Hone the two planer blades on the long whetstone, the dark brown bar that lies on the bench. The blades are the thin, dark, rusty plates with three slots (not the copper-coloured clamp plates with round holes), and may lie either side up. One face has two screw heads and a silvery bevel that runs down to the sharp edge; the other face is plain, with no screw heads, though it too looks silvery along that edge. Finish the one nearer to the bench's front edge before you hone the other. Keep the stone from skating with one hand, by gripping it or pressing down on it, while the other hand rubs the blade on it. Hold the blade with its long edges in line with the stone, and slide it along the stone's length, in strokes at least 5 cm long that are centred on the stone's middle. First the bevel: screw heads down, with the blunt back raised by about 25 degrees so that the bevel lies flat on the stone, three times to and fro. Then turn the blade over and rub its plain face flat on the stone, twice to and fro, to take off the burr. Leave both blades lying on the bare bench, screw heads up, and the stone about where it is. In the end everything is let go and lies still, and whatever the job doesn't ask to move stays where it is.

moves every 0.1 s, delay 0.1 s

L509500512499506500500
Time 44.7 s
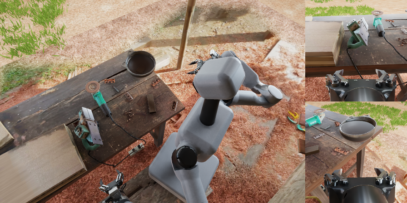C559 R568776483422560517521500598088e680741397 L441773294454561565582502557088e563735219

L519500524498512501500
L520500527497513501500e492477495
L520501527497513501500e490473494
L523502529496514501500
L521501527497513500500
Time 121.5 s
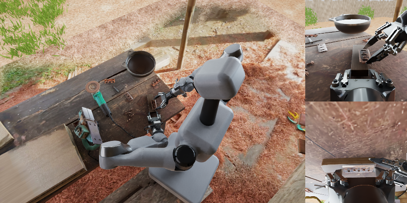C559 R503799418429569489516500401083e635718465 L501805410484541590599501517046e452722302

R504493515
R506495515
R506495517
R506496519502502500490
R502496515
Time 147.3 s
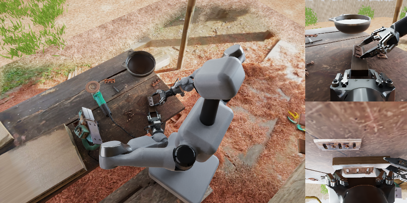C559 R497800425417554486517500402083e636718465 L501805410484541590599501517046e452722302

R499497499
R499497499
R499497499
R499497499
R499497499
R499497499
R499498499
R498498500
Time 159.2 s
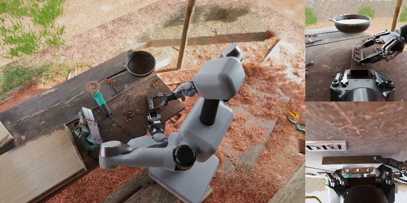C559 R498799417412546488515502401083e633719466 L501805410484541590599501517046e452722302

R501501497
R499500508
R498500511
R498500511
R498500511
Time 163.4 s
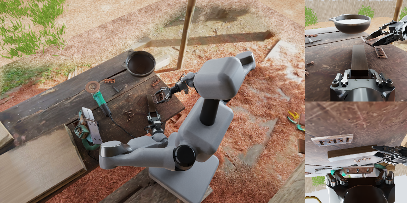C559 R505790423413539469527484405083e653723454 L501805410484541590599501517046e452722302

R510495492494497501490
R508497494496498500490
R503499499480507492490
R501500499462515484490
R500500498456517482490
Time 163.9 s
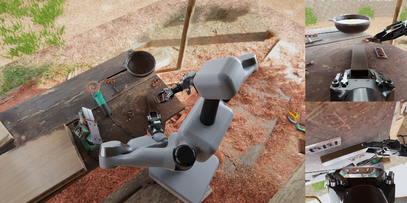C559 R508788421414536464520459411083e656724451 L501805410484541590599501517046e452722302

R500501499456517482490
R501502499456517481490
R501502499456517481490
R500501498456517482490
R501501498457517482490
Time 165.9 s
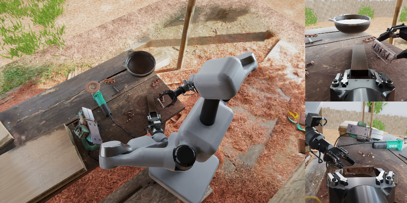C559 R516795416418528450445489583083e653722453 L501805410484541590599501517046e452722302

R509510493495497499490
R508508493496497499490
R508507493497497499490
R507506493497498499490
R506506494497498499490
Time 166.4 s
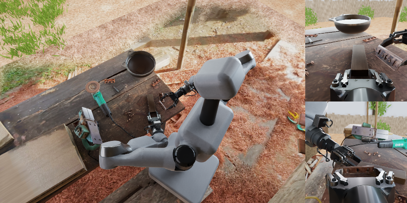C559 R519799413421525445442495581083e651721455 L501805410484541590599501517046e452722302

R506505494497498500490
R505505495497498500490
R505506495497498499490
R504505496
R504503496498499500490
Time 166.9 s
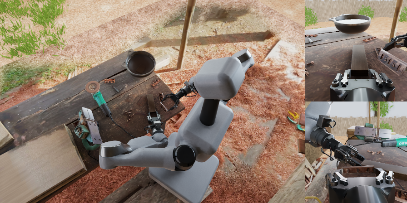C559 R521800411422523442440498580083e648721457 L501805410484541590599501517046e452722302

R503504497
R502506498
R501506498
R501506498
R501506498
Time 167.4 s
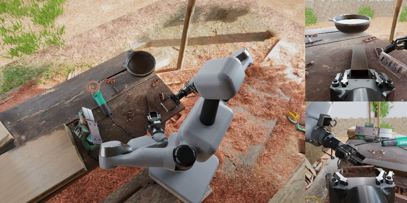C559 R521802411422522441439499580083e646720459 L501805410484541590599501517046e452722302

R501505498
R502505498
R502505498
R501506498
R501504497
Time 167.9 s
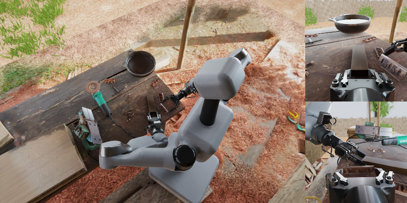C559 R521804411422522441439499580083e644720460 L501805410484541590599501517046e452722302

R502503497
R502502498
R501501498
R501501498
R501501498
R501501498
R501501498
hold
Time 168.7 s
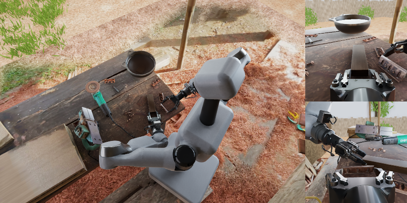C559 R522805411422522441439499579083e643720461 L501805410484541590599501517046e452722302

hold
hold
hold
R500500499500500500514
R500500500500500500506
R500500500500500500505
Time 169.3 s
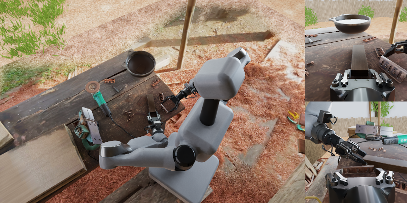C559 R522805411422522441439499579086e643720461 L501805410484541590599501517046e452722302

hold
hold
hold
hold
R501494500
R503488501
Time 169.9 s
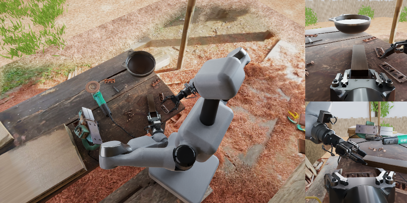C559 R522805410423522441439499579087e644720460 L501805410484541590599501517046e452722302

R501485503
R501490503504500495500
R503493504508500489500
R502490503510500488500
R502490502510500489500
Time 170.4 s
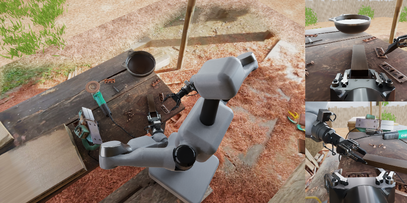C559 R525802412426536443439501579087e655722451 L501805410484541590599501517046e452722302

R502491501510500489500
R502492502510500488500
R502492502510499489500
R503493502510499489500
R503495502510500488500
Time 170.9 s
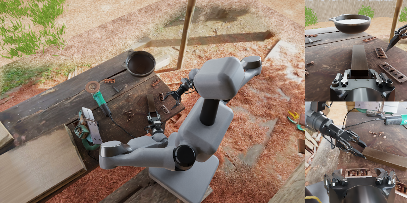C559 R527800415437561451439501579087e660724446 L501805410484541590599501517046e452722302

R503495501510499488500
R500498499506499493500
R497500498
R498503498
R498504498
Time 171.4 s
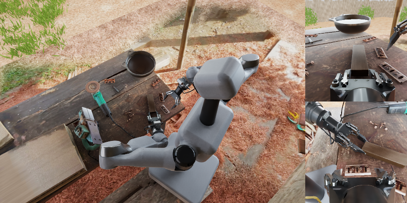C559 R528800415446573459439500579087e657723450 L501805410484541590599501517046e452722302

R498504498
R499504498
R499505499
R498505499
R498505499
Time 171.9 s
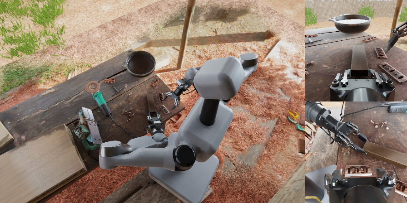C559 R527802414446573458439500579087e655723451 L501805410484541590599501517046e452722302

R498505499
R499503500
hold
hold
hold
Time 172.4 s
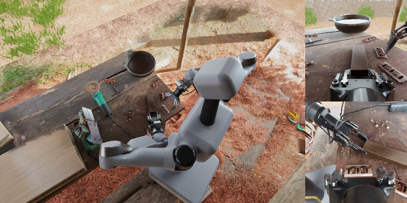C559 R526803414446574458439500579087e653722453 L501805410484541590599501517046e452722302

hold
R499503500
R498505499
R499506499500499500500
R499505499
R499505500
R499505500
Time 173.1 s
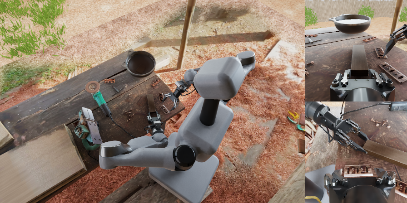C559 R526805413447573458438500579087e652722454 L501805410484541590599501517046e452722302

R499505500500499500500
R499505499
R499504500
R499504500
R498504499
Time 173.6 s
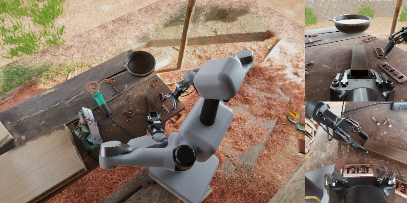C559 R525807413447573457438500578087e650721456 L501805410484541590599501517046e452722302

R498505499
R499505498
R499504499
R499502499
hold
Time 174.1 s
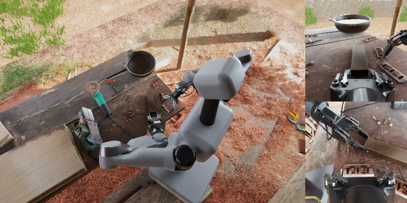C559 R524809413447573457438500578087e648721457 L501805410484541590599501517046e452722302

hold
hold
R502501501
R503501501
R503501501
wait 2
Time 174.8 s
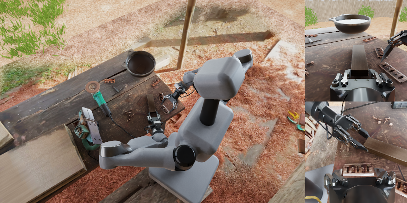C559 R525809413447573457438500578087e649721457 L501805410484541590599501517046e452722302

hold
R501500500500499500474
R500500500500499500474
R500500501500500500480
R499500502500500500480
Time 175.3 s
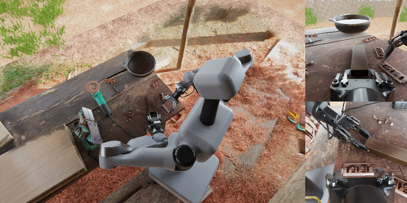C559 R525809412447573457437500578083e649721457 L501805410484541590599501517046e452722302

R499500502500500500480
R500500501
R500500501
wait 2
R500494501
R500489501
R494486503499502501490
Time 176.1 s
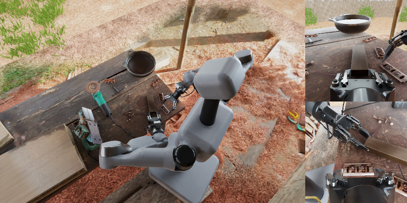C559 R525808413448573457437501578083e649721456 L501805410484541590599501517046e452722302

R490487505499504502490
R489489508499504503490
R490489507499504503490
R489489508499505502490
R489489508499505502490
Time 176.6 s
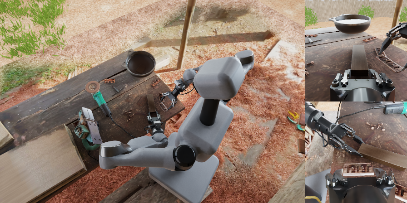C559 R521803415443571459442501582083e650722455 L501805410484541590599501517046e452722302

R491490507499504502490
R490492507499504502490
R488494509499505501490
R487494510499506501490
R488494510500506501490
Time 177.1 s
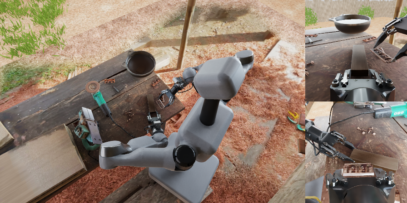C559 R516799419437568463450502587083e650722456 L501805410484541590599501517046e452722302

R488494509500506501490
R488494508499505501490
R492495505
R491497507500504500490
R488498508501506500490
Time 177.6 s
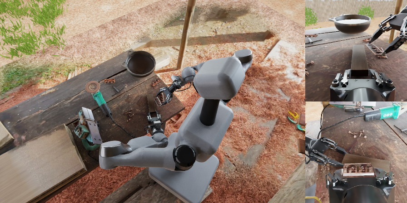C559 R511797423434567468458503591083e647721458 L501805410484541590599501517046e452722302

R487498508501506500490
R488498507500506499490
R488499507500506499490
R490499507501505500490
R491500507501505499490
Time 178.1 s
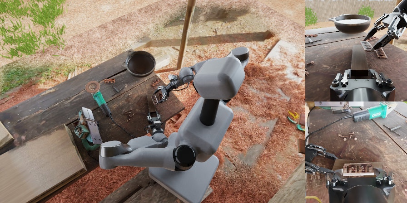C559 R506797427431568475468502595083e642720461 L501805410484541590599501517046e452722302

R491502506501505499490
R491502505501504499490
R492502505501504499490
R493503505501504499490
R494503504501503499490
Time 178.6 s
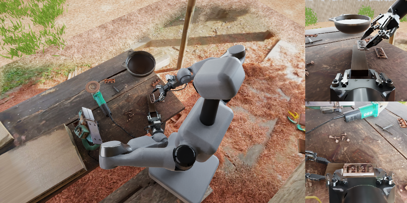C559 R501798430431570483477501597083e637718464 L501805410484541590599501517046e452722302

R494502504500503499490
R494501504500503499490
R494501503501503499490
R496502501
R499504499
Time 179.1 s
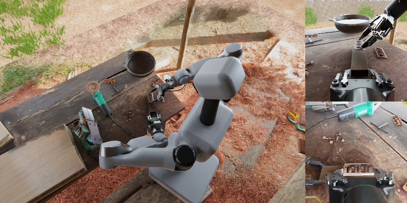C559 R499799432431571487482500598083e633717466 L501805410484541590599501517046e452722302

R500505500
R499505500
R499504500
R499504500
R500504500
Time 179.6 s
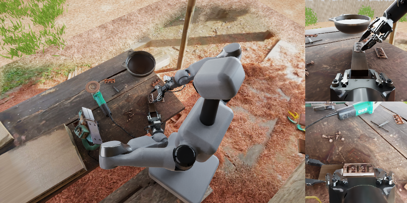C559 R499801432431571487482500598083e631717467 L501805410484541590599501517046e452722302

R499505500
R499503500
R499503500
R499504500
R500504500
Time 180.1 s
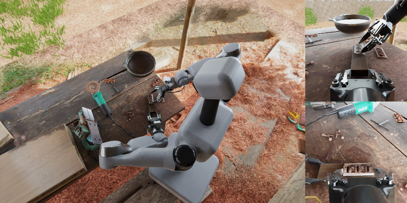C559 R499803432431571487482500598083e631717467 L501805410484541590599501517046e452722302

R500502500
hold
hold
hold
R501500494500500500505
R501500488
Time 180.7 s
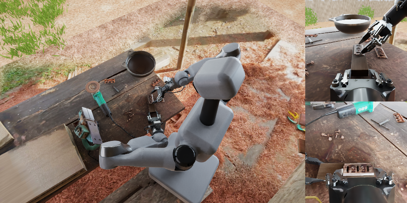C559 R499804432431571488482500598083e630717467 L501805410484541590599501517046e452722302

R501500488
R502500484
R502500484499499501500
R502500484
R503500486
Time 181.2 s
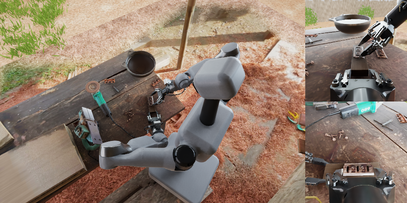C559 R499804427430570488482500598083e629717468 L501805410484541590599501517046e452722302

R503500483
R502500485
R502500484
R503500483
R503499484
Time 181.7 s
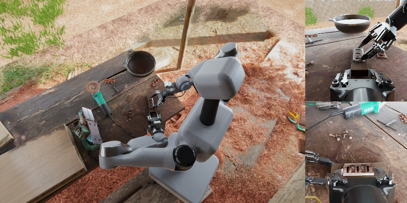C559 R500804422430570488483500598083e627717469 L501805410484541590599501517046e452722302

R503499485499499501500
R502500484
R502500486e493496503
R501499497
R500499507
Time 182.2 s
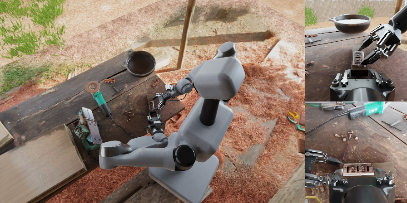C559 R500804417429570487482500598083e625717470 L501805410484541590599501517046e452722302

R499499510
R498500514
R497499515
R498499514
R498499515501501501500
